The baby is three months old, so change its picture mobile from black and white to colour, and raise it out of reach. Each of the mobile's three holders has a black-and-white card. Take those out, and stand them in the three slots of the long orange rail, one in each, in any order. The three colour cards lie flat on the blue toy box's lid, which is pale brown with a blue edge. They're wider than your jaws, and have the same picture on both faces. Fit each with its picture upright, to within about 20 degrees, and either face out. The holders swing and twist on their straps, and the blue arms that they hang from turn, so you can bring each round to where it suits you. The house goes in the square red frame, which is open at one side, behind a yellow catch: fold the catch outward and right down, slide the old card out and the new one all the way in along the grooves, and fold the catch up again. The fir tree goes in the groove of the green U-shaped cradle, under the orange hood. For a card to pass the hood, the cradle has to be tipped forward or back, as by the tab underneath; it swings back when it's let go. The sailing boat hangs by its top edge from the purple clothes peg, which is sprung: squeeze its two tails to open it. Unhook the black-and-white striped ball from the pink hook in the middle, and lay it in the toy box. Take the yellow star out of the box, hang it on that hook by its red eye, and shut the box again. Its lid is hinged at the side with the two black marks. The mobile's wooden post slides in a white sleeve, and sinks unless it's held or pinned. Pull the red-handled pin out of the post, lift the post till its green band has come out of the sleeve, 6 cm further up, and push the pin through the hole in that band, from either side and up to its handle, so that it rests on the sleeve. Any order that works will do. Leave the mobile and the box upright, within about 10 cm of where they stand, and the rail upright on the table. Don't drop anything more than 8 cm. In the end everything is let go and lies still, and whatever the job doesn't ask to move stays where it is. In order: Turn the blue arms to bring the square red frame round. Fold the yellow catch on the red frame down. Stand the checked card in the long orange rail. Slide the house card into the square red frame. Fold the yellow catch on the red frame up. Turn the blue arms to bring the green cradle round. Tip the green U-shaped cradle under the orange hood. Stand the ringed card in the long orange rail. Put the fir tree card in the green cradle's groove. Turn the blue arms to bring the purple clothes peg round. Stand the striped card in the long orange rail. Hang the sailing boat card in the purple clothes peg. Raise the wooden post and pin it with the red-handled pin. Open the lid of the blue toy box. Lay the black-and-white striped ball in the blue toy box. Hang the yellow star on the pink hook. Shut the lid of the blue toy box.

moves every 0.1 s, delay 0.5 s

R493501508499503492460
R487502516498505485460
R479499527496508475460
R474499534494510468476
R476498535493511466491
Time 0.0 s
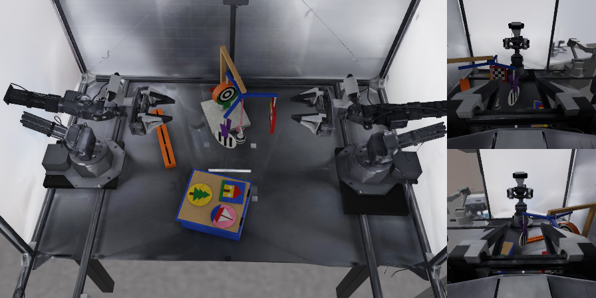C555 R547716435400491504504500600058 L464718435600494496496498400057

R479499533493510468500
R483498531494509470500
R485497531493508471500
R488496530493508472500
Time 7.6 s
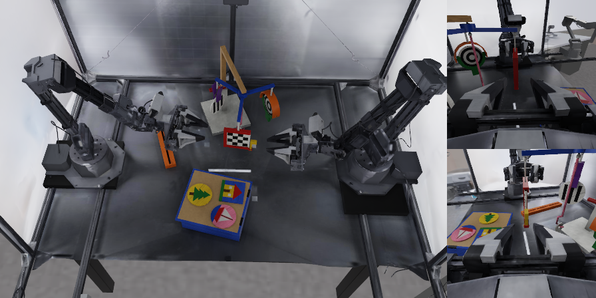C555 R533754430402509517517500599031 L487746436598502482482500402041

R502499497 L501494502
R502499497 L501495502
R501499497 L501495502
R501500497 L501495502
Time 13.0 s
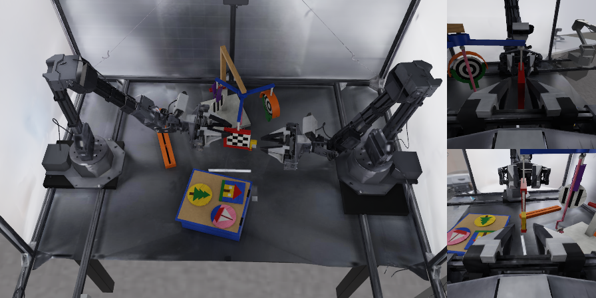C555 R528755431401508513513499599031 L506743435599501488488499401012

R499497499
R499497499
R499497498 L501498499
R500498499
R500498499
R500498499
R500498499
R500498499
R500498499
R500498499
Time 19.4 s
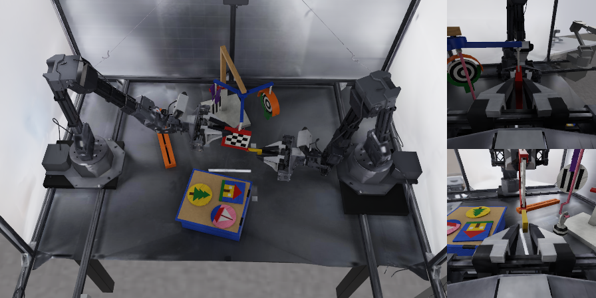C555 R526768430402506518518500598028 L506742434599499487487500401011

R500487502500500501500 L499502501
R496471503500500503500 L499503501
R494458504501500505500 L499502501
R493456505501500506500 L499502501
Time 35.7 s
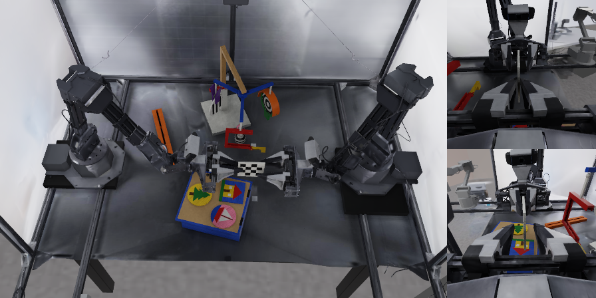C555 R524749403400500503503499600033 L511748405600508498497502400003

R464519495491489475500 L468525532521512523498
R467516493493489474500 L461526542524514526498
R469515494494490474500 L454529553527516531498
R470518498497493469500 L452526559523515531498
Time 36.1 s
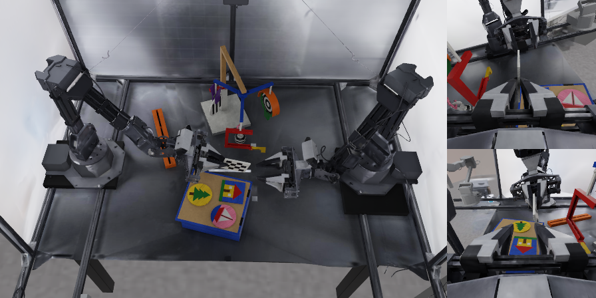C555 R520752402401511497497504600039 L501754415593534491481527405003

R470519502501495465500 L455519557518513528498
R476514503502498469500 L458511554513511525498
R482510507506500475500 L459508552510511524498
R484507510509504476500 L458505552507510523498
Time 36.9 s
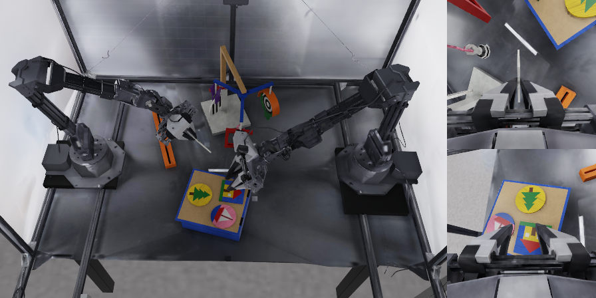C555 R501767401433572480493520598040 L473769450550587498428540443003

R495494501506504495500 L453502548498511518498
R497491496 L454503545497512517498
R498491495 L455505543497512516498
R498491495 L470515527497508510498
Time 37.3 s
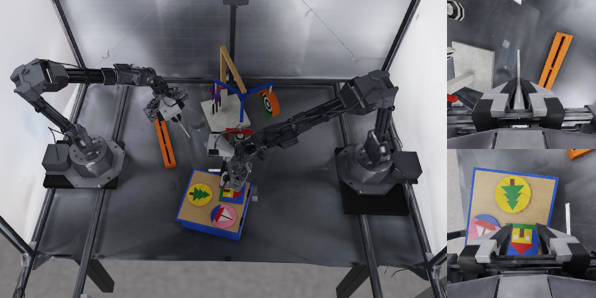C555 R496772408459591500512505599040 L457769469527596500414524455003

R498491495 L485525512497504505498
R498491495 L496520501497502502498
R498491495 L497512496497501502498
R498491495 L497507494497500502498
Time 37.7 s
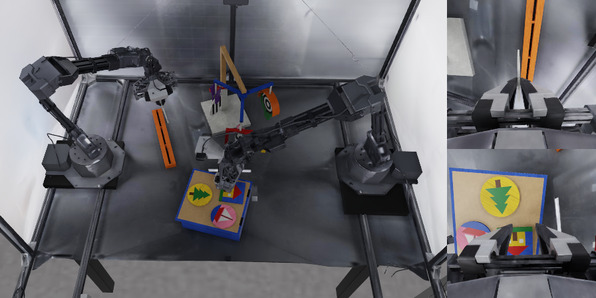C555 R495773409465593507516498599040 L441770487506600498405505470003

R498491495 L497506494497500502498
R498492496 L497506494
R498493497 L497505494
R499495499 L497505493497500501498
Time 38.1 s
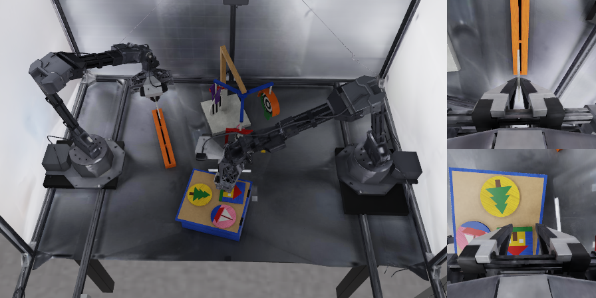C555 R495773409465593507516498599040 L439774492503600498404502473003

R499495500 L498505493
R499496500 L497505493497500501498
R499496500 L497505493497500501498
R499496500 L498505493497500501498
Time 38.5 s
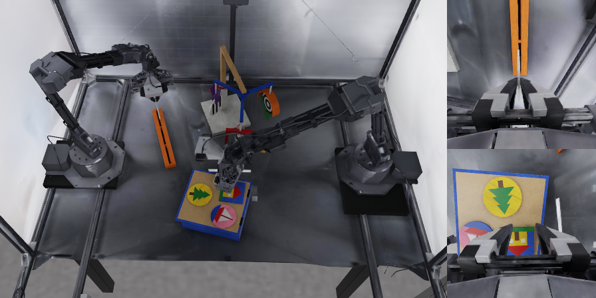C555 R495772408464593507515499599040 L438775492503600498404502473003

R499496500 L497505493497500501498
R499496500 L497505493497500501498
R499496500 L497505493497500501498
R499496500 L498504493497500501498
R500497500 L497504493497500501498
R500497499 L497504494497500501498
R500497500 L498504493497500501498
R500497500 L498504494
R500497500 L498504494
R500498500 L498504494
L498504494
L498504494
L498504494
L498504494
L497504494
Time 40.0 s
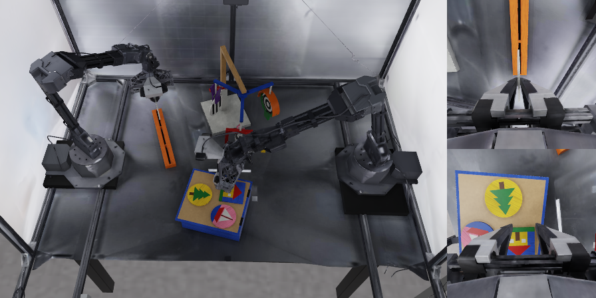C555 R495771408464593507516499599040 L438775492503600498404502473003

L497507494498500502498
L497510494499500503498
L497511493499499504498
L499513494500499504498
L500513495500499504498
L500509495
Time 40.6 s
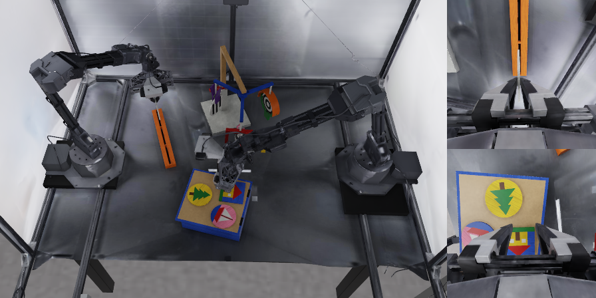C555 R495771408463593507516499599040 L438775491502600497404501473003

L498506494
L498505494
L498504495
L498504495
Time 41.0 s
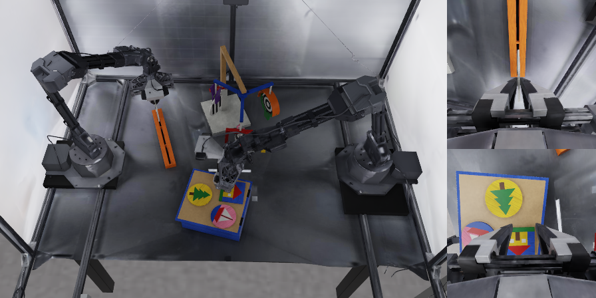C555 R495771408463593507516499599040 L438778491499600499404499471003

L499504495
L498504495
L498504494
L498503495
L499503495
L498503495
L499503495
L499504495
L499503495
L498504494
L498503495
L499508494498501501498
L499511493497502500498
L500513493496503499498
L499513494496502499498
L498510495497501500498
L497510495
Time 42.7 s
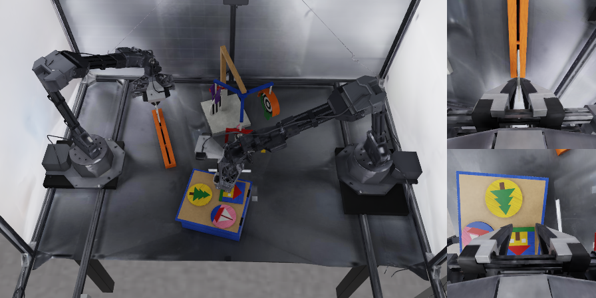C555 R495770408463593507516499599040 L438779491499600499404499471003

L498511494499500502498
L497509494
L498509493501500502498
L498511493502500502498
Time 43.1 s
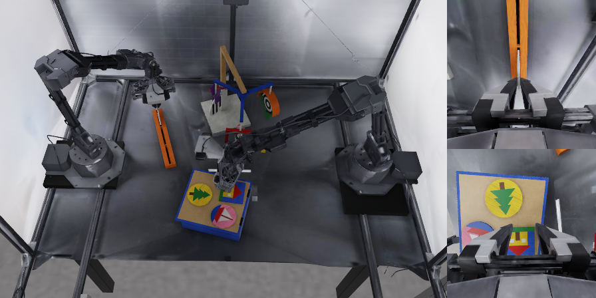C555 R495771408463593507516499599040 L439782491500600498404500474003

L498509493
L498507495
L497507495
L497507496
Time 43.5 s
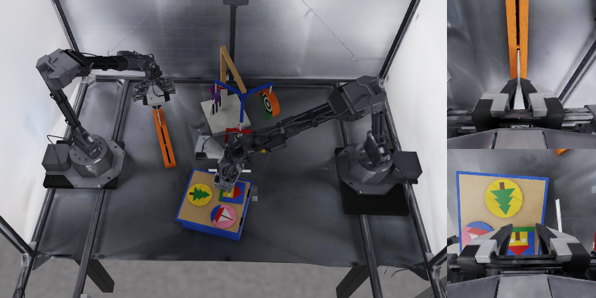C555 R495771408463593507516499599040 L439784491500600499404500473003

L497507495
L497507495
L497507495
L497507496
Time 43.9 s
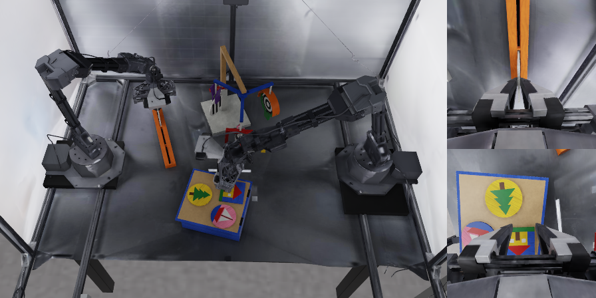C555 R495771408463593507516499599040 L439784490500600501404500474003

L497507495
L497507495
L497507495
L496507495
L497507495
L497507495
R500508498 L497505496499500502522
R500518496 L497503497499499502522
R500524495 L497503496499500502515
R501530494 L498503496
R501529495 L499484495499499501500
R501526497 L500465495
R501519499 L516460486504491490517
R501513500 L531467478510484482517
R501509500 L542480468510480474509
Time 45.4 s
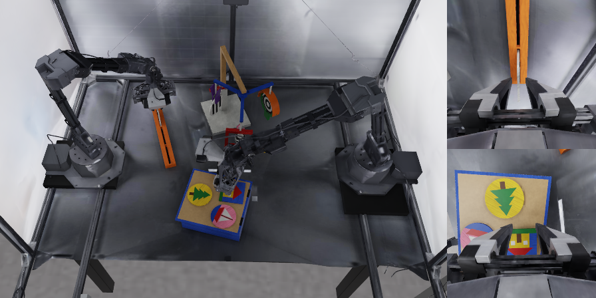C555 R494775407462592506516500599040 L439784490499600502404500474023

R501508500 L544491462508480471500
R509508502500506499500 L544494462504479468500
R517508504500513498500 L544493461500480467500
R518505504500516499500 L542490461495482466500
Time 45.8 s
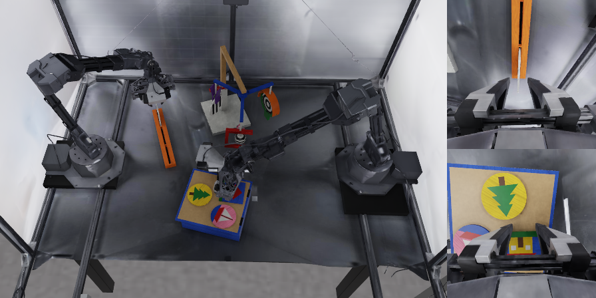C555 R494780406462592506516500599040 L443773487507599507408510463039

R518505505501516499500 L541488461492484466500
R517505505501516499500 L536487465489487468500
R517505506501516498500 L531487467488490470500
R517505505501517498500 L530483465483492467500
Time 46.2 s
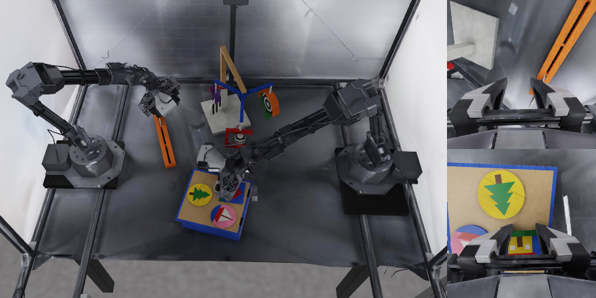C555 R496781407463592508523500597040 L459770475540589521432544442039

R518506505501517498500 L532478459478493463500
R518505503501517498500 L529475458475496464500
R518506503501517498500 L524477460475500467500
R518506502502517498500 L519478462474503470500
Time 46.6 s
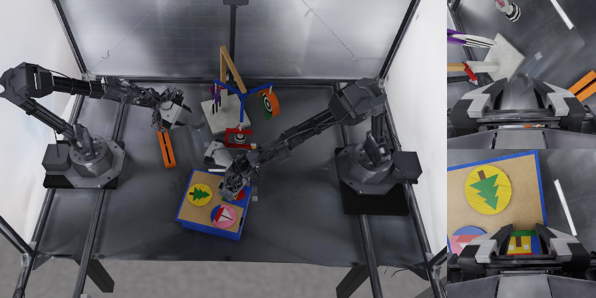C555 R501781408465592515543501590040 L472764463569569521466557426039

R519506501502516498500 L517478462473505472500
R514506500502510497500 L514478463472508474500
R508506501501504497500 L512478463471510476500
R501495504501496498500 L506488476482508485500
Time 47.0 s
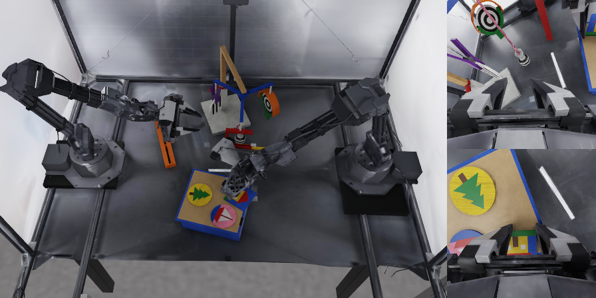C555 R506781409469593522563502578040 L483755450592537512495541409039

R497485508501492498500 L502497486493505494500
R500474505501479499500 L500503495
R502467500500469501500 L499504497
R508478495499465505494 L499504498
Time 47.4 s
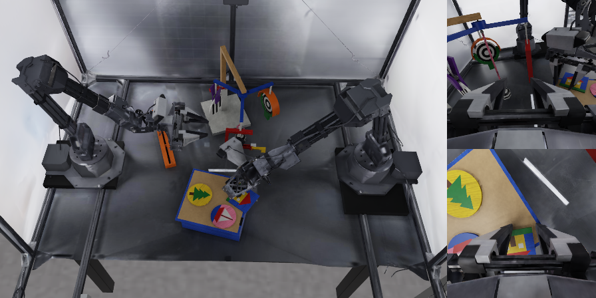C555 R510781409473593527573501569040 L489745438600505497497506400039

R514494493498465509494 L499504498
R517503493498466512500 L499504498
R518504493499467514500 L499504498
R518504493501468517500 L499504498
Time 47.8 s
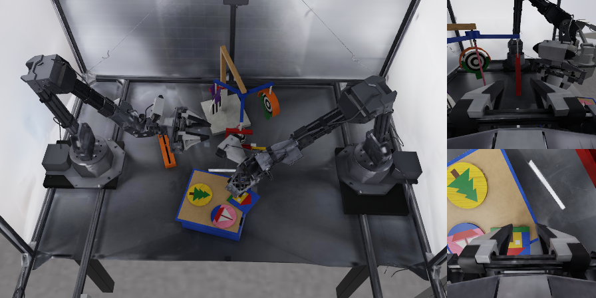C555 R511773408469593520553499585040 L490743435600499493493501400039

R519505492502468518500 L499504498
R517505494503473517500 L499504498
R514507496503478516500 L499504499
R516510497507475521500 L499504498
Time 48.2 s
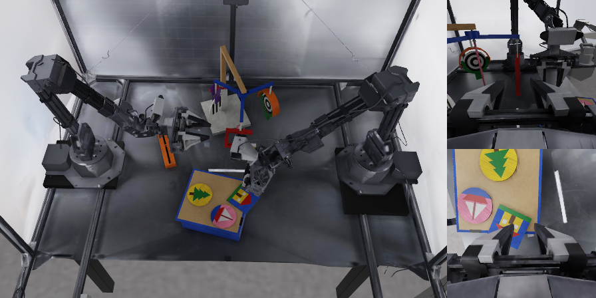C555 R517771405452587501510505599035 L490743434600499493493501400039

R518512497511470527500 L499505498
R518513498515472528500 L499504498
R517513500515477526500 L499504498
R515513504516482524500 L499504499
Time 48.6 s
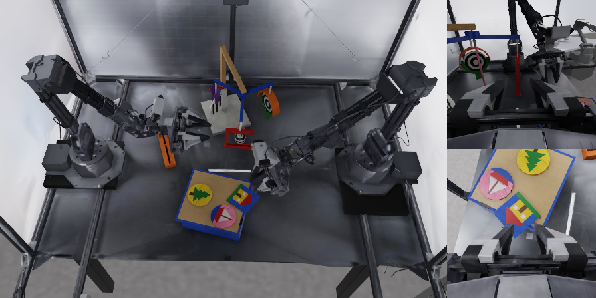C555 R523771401436575483472498596035 L490743434600499493493501400039

R514515506518485524500 L499504499
R512516509521487524500 L499504498
R512516510522489524500 L499504498
R509515513524493523500 L499504498
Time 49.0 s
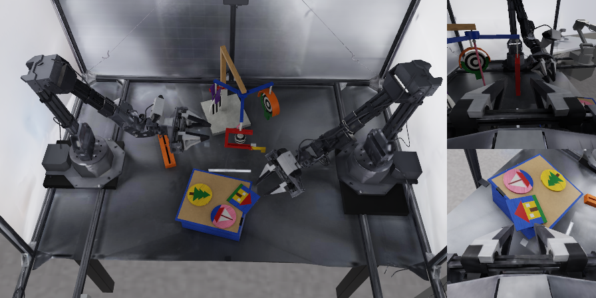C555 R529772399422554467445467577035 L490743434600499493493501400039

R508514515525495523500 L499504499
R506513516526497522500 L499504499
R505513517526499522500 L499504499
R502514517527502521500 L499504498
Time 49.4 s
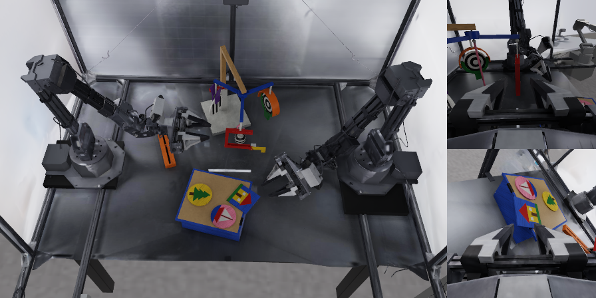C555 R533774400414535462449431551035 L490743434600499493493501400039

R500513517528503521500 L499504498
R501512512517503512500 L499504499
R501510509506503503500 L499504499
R502509505 L499503499
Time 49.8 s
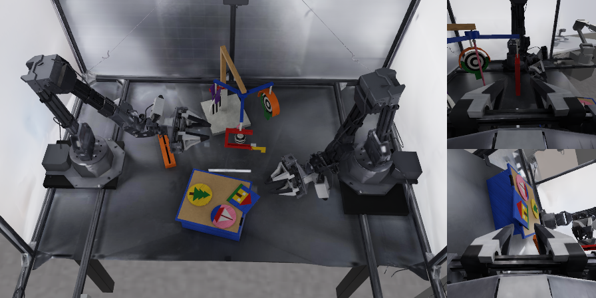C555 R533775403408518465474405520035 L490743434600499493493501400039

R502509504 L499503499
R502509504 L499503499
R502509504 L499503499
R503509504 L499503499
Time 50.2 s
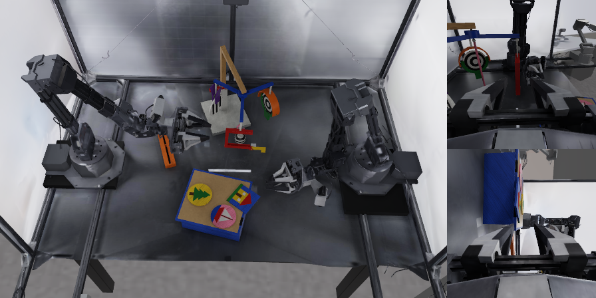C555 R533777406405507469494400497035 L490744434600499493493501400039

R503509503 L499503499
R503509503 L499503499
R503509503 L499502499
R502509504 L499502499
R502509504 L499502499
R503509503 L499502499
R502509503 L499502499
R502509503 L499502499
R494511497501498497500 L513500499
R488512491501497496500 L524499498
R489513490501497496500 L526496498
R488512491501497496500 L524495498
R489509489500497497500 L521495499
R489509490500498497500 L519495499
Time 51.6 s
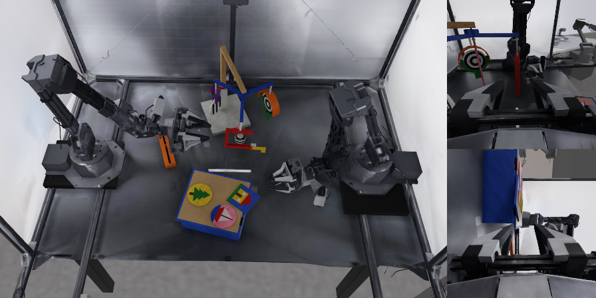C555 R532777406405507469494400497035 L490745434600500493493501400039

R494508493500498497500 L514495498
R495509495 L512495498
R496509497 L511496498
R495509498 L511496499
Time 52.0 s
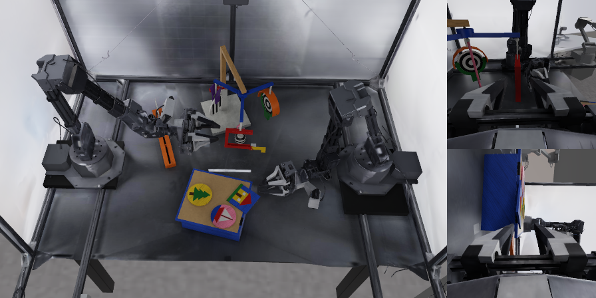C555 R526778403406509466492400495035 L498745434600501493493500400039

R496510497499500497500 L511496499
R496511498499501497500 L511495498
R496512498499500497500 L511494499
R498511499500500497500 L508494499
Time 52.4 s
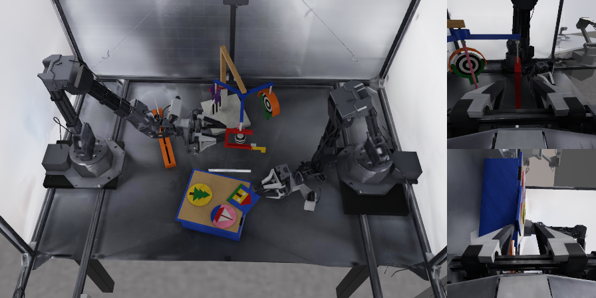C555 R523778401407509465493400495035 L502744434600501493493500400039

R501510500500500497500 L504495499
R502510501500500497500 L503496499
R502510501499501497500 L503495499
R502509501499501497500 L503495499
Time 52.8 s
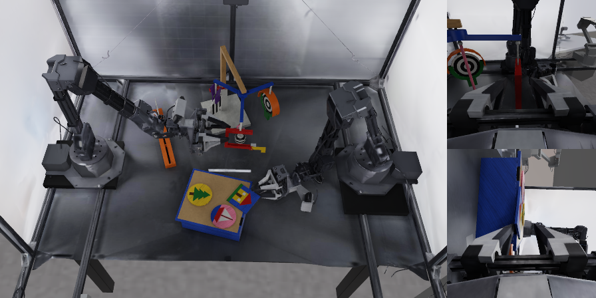C555 R521779400407508465493400495035 L505745434600501493493500400039

R502509501500500497500 L502495499
R502509501 L502495499
R502509501 L502495499
R502508502 L502495499
R502508502 L502495499
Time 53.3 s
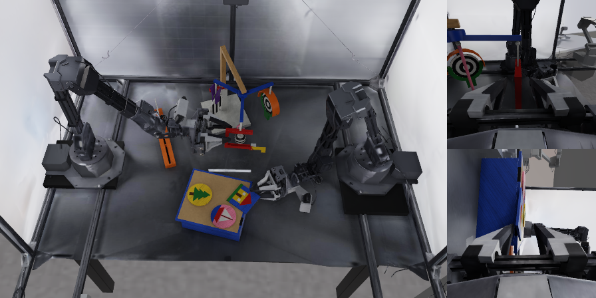C555 R521779400407509465493400495035 L506745434600501493493500400039

R502508502 L502495499
R501508502 L502495499
R502508502 L502495499
R501507502 L501497499
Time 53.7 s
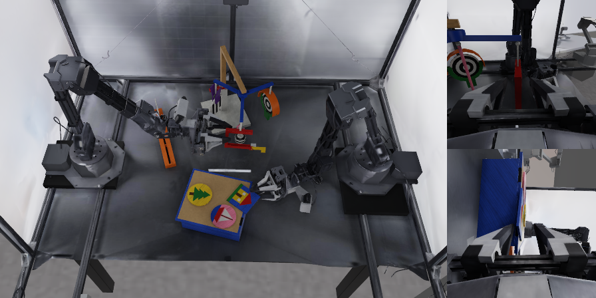C555 R521779399407509464492400495035 L506744434600501493493500400039

R501507502 L500498499
R501507502 L500498500
R501507502 L500498500
R501507502 L500498500
R501506502 L500498500
R501506501 L500498500
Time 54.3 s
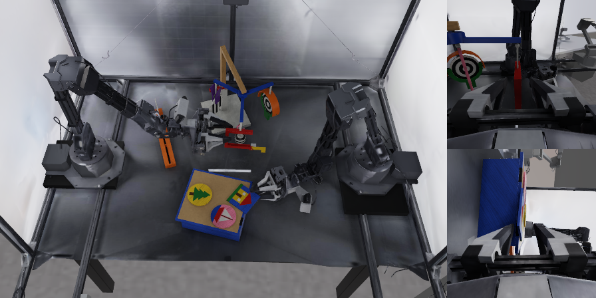C555 R521780399407509464492400495035 L506744433600501493493500400039

R501504502 L500498500
R501504502 L500498500
R501504502 L500498500
R501504502 L500498500
R501504502 L500498500
R501503501 L500498500
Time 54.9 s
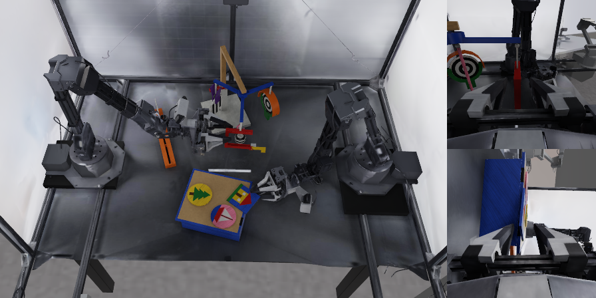C555 R521780399407510464491401495035 L506744433600501493493500400039

R501502501 L500498500
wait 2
L500498500
hold
R500501501500500499466 L500499500500500500460
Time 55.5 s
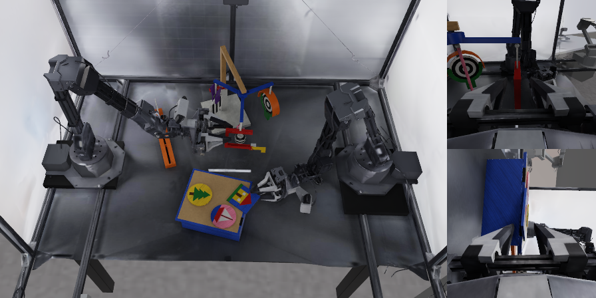C555 R521781399407511464490401495035 L506744433600501493493500400039

R501501500500500499466 L500499500500500500460
R500500500500500500480 L500499500500500500475
R500500500 L500499500500500500490
L500498500500500500490
L500499500500500500490
hold
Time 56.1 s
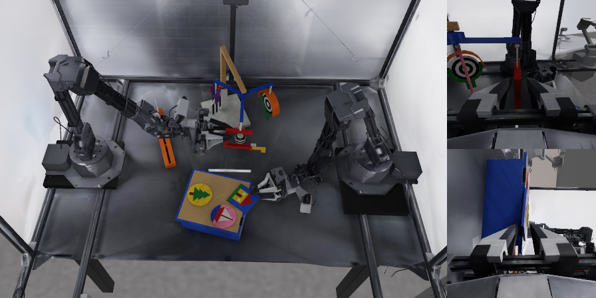C555 R521781399407511464490401495005 L506744433600501493493500400011

hold
hold
hold
hold
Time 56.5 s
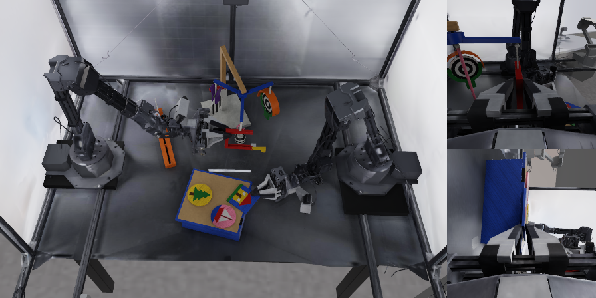C555 R521781399407510464491401496004 L507744433600501493493500400011

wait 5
R505487502499500498497 L502500500500500495490
R509472504497500496497 L504501499499500490490
R507467507490503488497 L506504498499500488490
R501468509483507482497 L507506498499500487490
R499473510479510477497 L508506497499500487490
R498475512477512476497 L508505497500500487490
R500474513477515476497 L505504497500500492490
R500471514477517477497 L502503498500501496490
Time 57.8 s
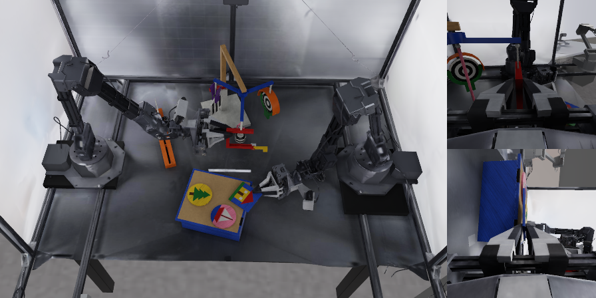C555 R523775400408516464483401500004 L507743433599492493493500400011

R505467515477519478497 L501503498
R509465516477521479497 L501503498
R514462519477524480497 L501503498
R519461521477526480497 L501503498
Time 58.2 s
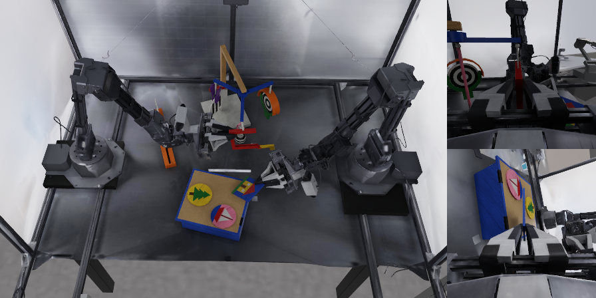C555 R524769404412536470456416530004 L510744433597477494494500400011

R524459523478528482497 L501504498
R527458526479529483497 L501503498
R529459529481531485497 L501503498
R530461531481533486497 L501503498
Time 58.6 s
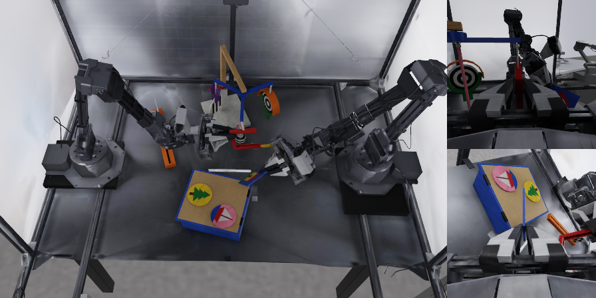C555 R529760410418554480447444564004 L510744433597476494494500400011

R529464533483534489497 L501503498
R527465534484535491497 L501503498
R515475523490523495497 L501503498
R504483510496510499497 L501503498
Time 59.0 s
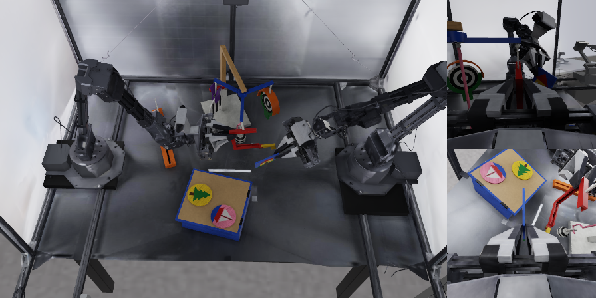C555 R540749419428569491467477592004 L510744433597476494494500400010

R497489502 L501503498
R496489500 L500503498
R495490499 L500502498
R495490499 L500501498
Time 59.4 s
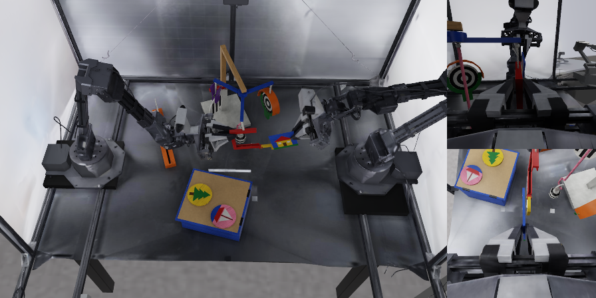C555 R551740429438578504504498600004 L510744433597476494494500400010

R494490499 L500501498
R495490500 L500501498
R495490499 L500501498
R495490499 L500501498
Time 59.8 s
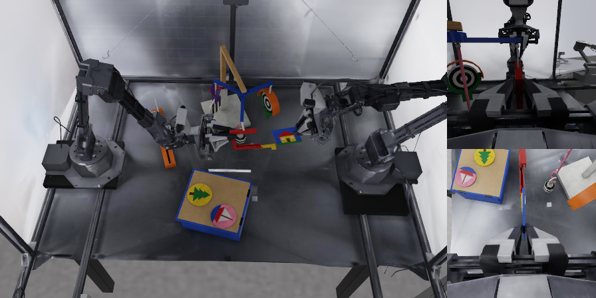C555 R552740430439579505506499600004 L510744433597476494493500400010

R494490499 L500501498
R494490500 L500501498
R494490499 L500501498
R495491499 L500501498
R487489501497498502497 L500501499
R481487503494497502497 L500500500
R481489505494499502497
R482491503496500503497
R483494499498499503497
R484495499
R485494500
R485493501
R485492500
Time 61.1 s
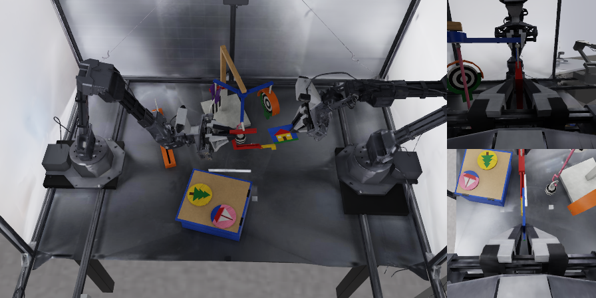C555 R548739431439579499505504600004 L510745433597476493493500400010

R485493501
R487492501
R490491500
R492490500
